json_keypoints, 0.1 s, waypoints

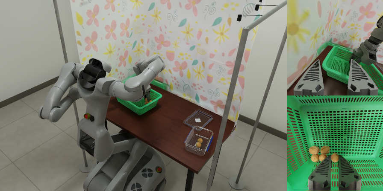R 531 82 25, 24 -4 -97, 12 99 -1, 31. L 351 260 149, 92 1 -38, 14 -94 30, 119. Camera -803 -996 1237, 63 53 -56, 64 -77 0
{"right": {"points": [501.7, 86.7, 140.9, 527.5, 57.0, 24.7, 533.8, 107.4, 24.4]}, "left": {"points": [240.2, 258.7, 195.6, 360.4, 194.2, 170.5, 341.5, 325.5, 128.4]}}

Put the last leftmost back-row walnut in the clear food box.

{"right": {"points": [480.7, 81.3, 221.1, 507.6, 67.1, 104.6, 510.2, 86.9, 104.5]}, "left": {"points": [240.2, 258.7, 195.6, 360.4, 194.2, 170.5, 341.5, 325.5, 128.5]}}
